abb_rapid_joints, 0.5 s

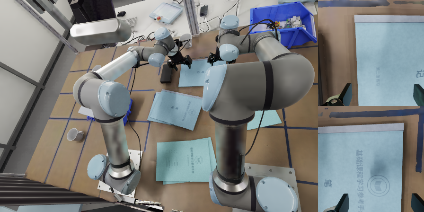R joints 91 -57 89 -123 -81 2, 664 -187 61, 0 16 -99, -1 -99 -16, 88. L joints -103 -129 -79 -60 81 -13, 666 36 61, 0 -16 -99, -1 -99 16, 87. Camera 4 -215 927, 39 37 -84, 15 -93 -34
T_ROB_R: MoveAbsJ [91.1,-56.9,88.9,-122.8,-81.0,1.8], vmax, fine, tool0;
T_ROB_R: g_MoveTo 87.6;
T_ROB_L: MoveAbsJ [-103.3,-129.3,-79.1,-59.5,81.2,-12.8], vmax, fine, tool0;
T_ROB_L: g_MoveTo 87.4;

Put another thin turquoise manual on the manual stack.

T_ROB_R: MoveAbsJ [91.0,-60.3,86.4,-117.1,-80.9,1.7], vmax, fine, tool0;
T_ROB_L: MoveAbsJ [-103.1,-126.3,-76.6,-64.9,81.2,-12.7], vmax, fine, tool0;
T_ROB_L: g_MoveTo 87.3;
